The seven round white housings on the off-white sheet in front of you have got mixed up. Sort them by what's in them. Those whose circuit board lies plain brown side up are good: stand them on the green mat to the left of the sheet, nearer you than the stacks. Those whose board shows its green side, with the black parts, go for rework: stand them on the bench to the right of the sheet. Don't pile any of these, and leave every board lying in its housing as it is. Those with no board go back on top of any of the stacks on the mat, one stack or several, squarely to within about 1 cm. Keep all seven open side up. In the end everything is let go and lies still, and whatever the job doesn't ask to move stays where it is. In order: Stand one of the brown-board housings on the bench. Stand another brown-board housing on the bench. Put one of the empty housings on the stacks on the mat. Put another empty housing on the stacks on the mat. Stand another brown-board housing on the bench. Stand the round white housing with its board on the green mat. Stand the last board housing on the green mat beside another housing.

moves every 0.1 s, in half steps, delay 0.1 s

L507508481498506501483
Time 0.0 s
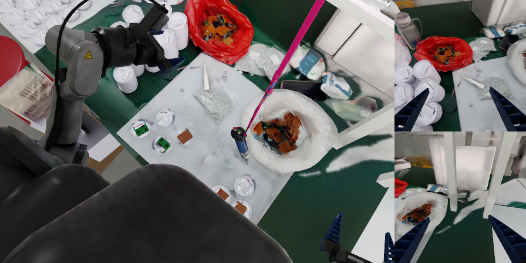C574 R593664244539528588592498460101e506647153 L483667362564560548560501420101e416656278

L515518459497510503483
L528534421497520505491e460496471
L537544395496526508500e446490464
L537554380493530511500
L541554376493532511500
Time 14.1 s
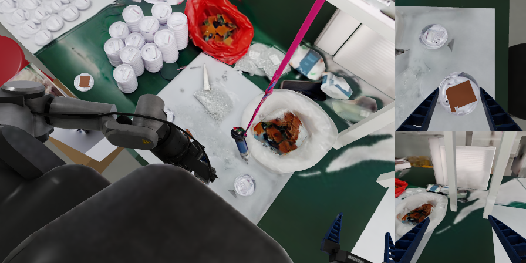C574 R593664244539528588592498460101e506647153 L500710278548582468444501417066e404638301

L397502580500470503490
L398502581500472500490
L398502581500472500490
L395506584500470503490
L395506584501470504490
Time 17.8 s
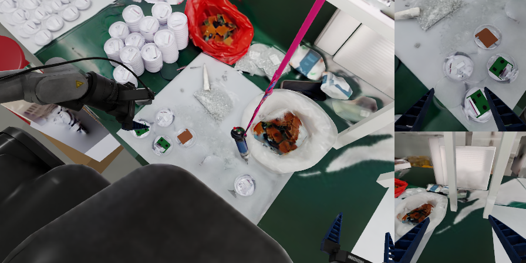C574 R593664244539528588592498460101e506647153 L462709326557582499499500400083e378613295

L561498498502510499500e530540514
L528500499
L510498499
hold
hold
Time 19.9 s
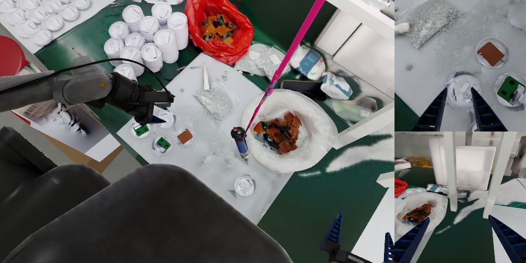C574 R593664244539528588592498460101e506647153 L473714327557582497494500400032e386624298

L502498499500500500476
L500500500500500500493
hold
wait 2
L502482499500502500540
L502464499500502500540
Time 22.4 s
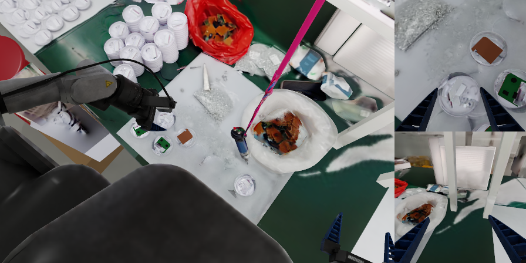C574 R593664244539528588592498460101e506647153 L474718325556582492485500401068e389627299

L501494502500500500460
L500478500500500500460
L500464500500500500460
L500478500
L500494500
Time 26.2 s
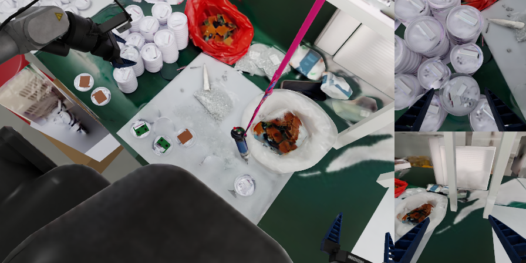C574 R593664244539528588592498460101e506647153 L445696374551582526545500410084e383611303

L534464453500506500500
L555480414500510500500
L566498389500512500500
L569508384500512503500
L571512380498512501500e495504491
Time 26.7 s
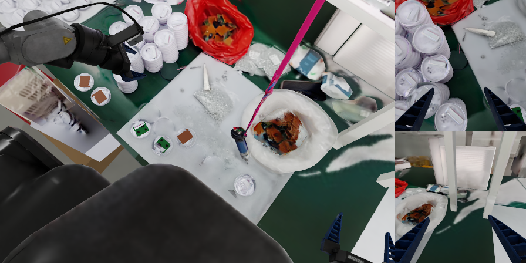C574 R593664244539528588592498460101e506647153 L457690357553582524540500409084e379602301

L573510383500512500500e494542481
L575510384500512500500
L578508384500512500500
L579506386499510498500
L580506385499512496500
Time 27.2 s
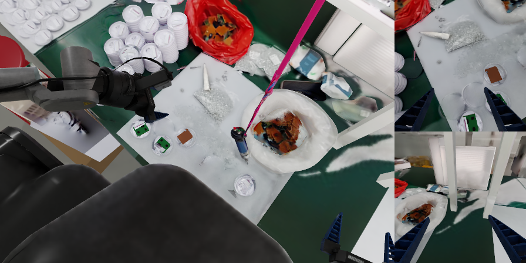C574 R593664244539528588592498460101e506647153 L475693327553583519532501405084e380614297

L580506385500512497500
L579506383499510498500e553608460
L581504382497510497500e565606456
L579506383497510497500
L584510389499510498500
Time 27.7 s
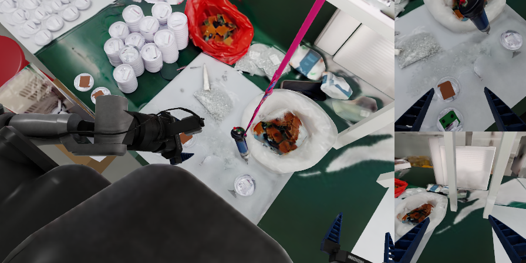C574 R593664244539528588592498460101e506647153 L495696298555582514523501403084e393639287

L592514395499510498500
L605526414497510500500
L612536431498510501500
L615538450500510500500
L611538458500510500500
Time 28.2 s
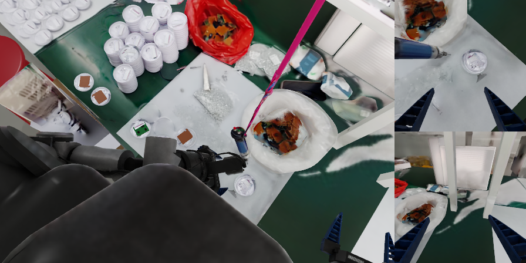C574 R593664244539528588592498460101e506647153 L521703276556582509515500401084e418656279

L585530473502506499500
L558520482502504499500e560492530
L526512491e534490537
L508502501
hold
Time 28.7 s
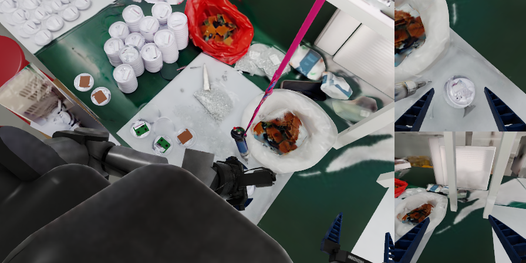C574 R593664244539528588592498460101e506647153 L537708270557582507511500401084e435657281

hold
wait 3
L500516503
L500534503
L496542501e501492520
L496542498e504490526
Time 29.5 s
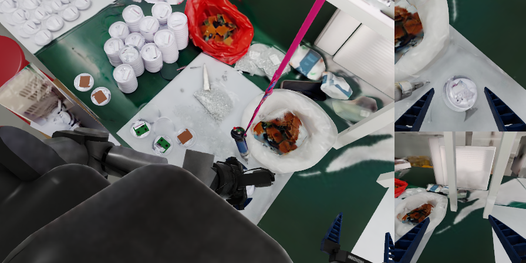C574 R593664244539528588592498460101e506647153 L537712270558581507512500401084e435657281

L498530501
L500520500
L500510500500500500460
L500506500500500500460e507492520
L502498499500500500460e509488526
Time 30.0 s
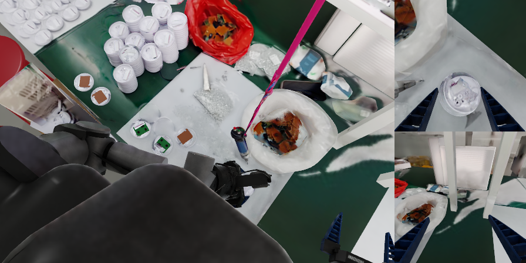C574 R593664244539528588592498460101e506647153 L537718270557582507511500401068e435656285

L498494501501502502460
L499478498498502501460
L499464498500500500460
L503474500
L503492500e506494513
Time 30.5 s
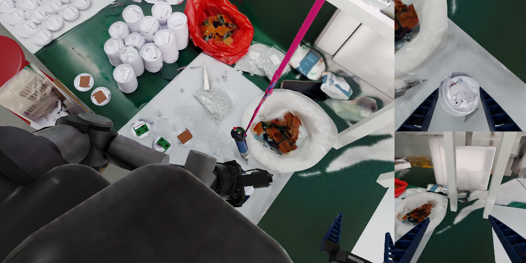C574 R593664244539528588592498460101e506647153 L536714270557582507511500401066e437654289

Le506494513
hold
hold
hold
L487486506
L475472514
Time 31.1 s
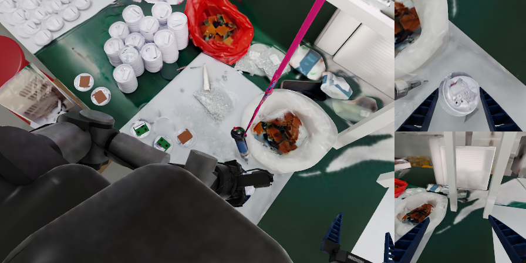C574 R593664244539528588592498460101e506647153 L536713271557582507511501401065e436653291

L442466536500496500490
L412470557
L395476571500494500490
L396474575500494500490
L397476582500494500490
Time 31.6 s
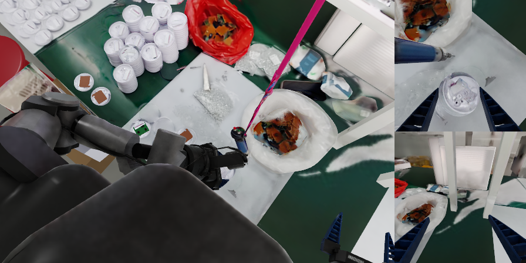C574 R593664244539528588592498460101e506647153 L517706283557582508514500401065e417645299

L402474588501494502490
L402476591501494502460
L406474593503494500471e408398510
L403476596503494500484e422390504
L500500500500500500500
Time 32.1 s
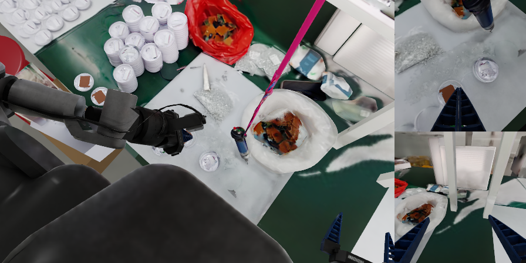C574 R593664244539528588592498460101e506647153 L492699306557582511520499402000e393623306

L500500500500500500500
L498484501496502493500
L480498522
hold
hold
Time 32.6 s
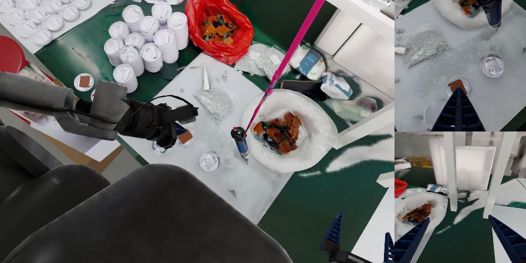C574 R593664244539528588592498460101e506647153 L490699308557581511521499402000e390619306

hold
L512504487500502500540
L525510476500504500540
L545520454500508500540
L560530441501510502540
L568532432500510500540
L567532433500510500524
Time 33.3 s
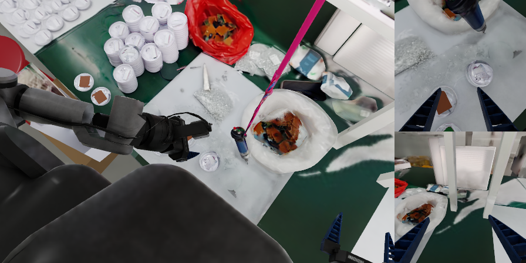C574 R593664244539528588592498460101e506647153 L500703298557581509515500401068e397631303

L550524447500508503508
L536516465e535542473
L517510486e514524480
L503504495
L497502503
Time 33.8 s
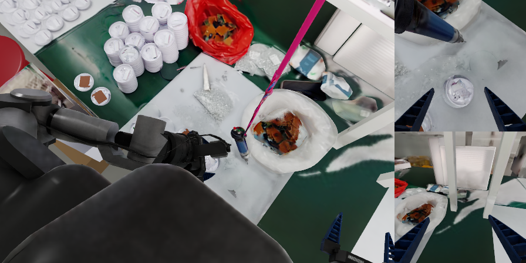C574 R593664244539528588592498460101e506647153 L510708288557582506511500401084e407643298

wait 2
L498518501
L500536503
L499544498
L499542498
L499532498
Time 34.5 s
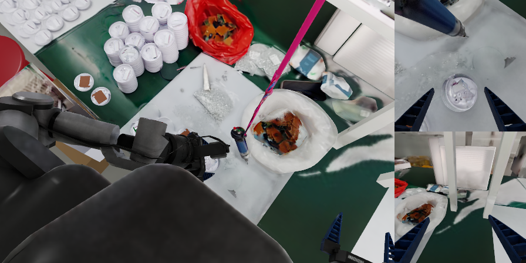C574 R593664244539528588592498460101e506647153 L510714289557582507511500401084e407644297

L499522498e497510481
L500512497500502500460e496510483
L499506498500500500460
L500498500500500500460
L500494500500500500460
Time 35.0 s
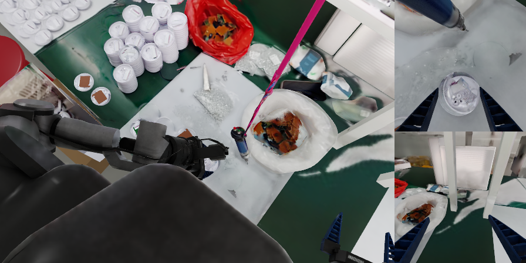C574 R593664244539528588592498460101e506647153 L509718289557582506510500401066e407646294

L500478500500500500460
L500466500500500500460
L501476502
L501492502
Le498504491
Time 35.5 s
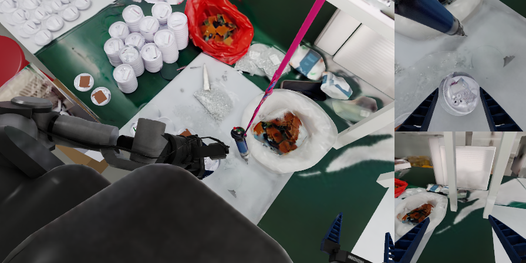C574 R593664244539528588592498460101e506647153 L509714289557582506510500401066e407645295

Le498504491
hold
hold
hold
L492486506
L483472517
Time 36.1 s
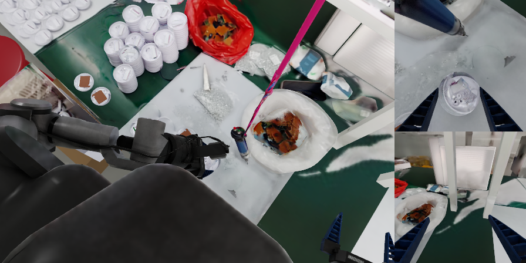C574 R593664244539528588592498460101e506647153 L509713289557582506510500401066e405644295

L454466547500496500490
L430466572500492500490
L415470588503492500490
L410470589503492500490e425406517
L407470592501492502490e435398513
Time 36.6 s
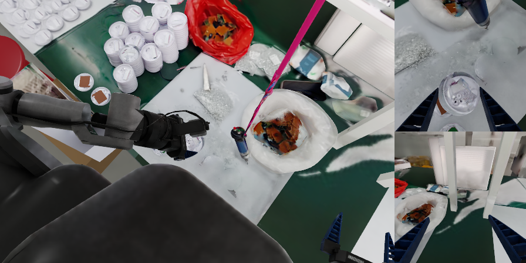C574 R593664244539528588592498460101e506647153 L494705304557582508515500401066e393628301

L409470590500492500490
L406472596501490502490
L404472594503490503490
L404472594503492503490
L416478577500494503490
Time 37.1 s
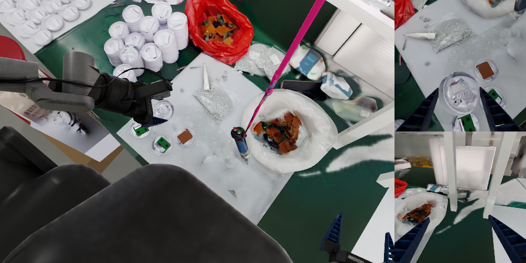C574 R593664244539528588592498460101e506647153 L471696327557581512522499402066e382599305

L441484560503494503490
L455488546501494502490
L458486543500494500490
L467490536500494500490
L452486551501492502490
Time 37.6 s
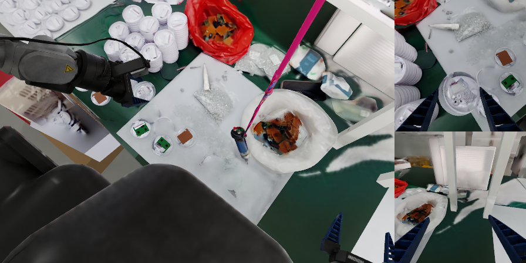C574 R593664244539528588592498460101e506647153 L459692339556582514525500403066e383584307

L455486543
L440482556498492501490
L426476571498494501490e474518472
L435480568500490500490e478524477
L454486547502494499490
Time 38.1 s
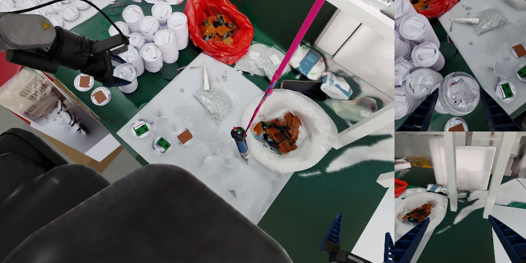C574 R593664244539528588592498460101e506647153 L444687353555582516529499404066e380585303

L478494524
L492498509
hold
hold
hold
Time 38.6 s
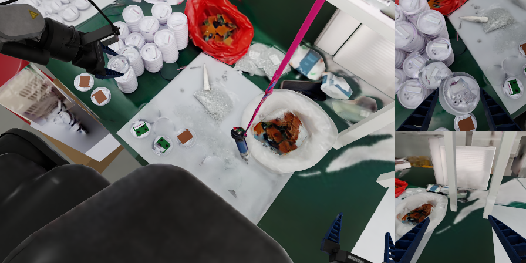C574 R593664244539528588592498460101e506647153 L440686357555582517531500405066e378587301

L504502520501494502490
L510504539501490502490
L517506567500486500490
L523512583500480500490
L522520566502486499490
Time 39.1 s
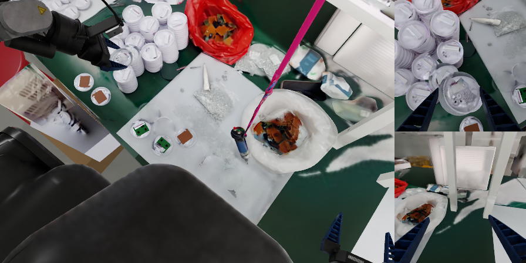C574 R593664244539528588592498460101e506647153 L442688367552582522539500408066e381591305

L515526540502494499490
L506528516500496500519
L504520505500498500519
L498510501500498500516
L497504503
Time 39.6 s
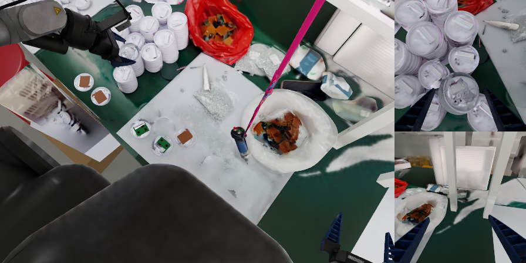C574 R593664244539528588592498460101e506647153 L445693374552582525543500410083e384599308

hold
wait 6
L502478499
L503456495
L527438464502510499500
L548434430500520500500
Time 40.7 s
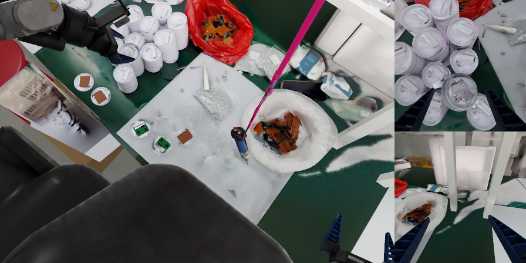C574 R593664244539528588592498460101e506647153 L446687373552582525543500410084e384595308

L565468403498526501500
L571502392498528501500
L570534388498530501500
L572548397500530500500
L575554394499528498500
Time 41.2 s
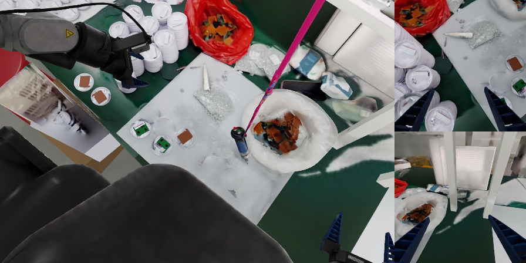C574 R593664244539528588592498460101e506647153 L462686348555582513521501402084e384587308

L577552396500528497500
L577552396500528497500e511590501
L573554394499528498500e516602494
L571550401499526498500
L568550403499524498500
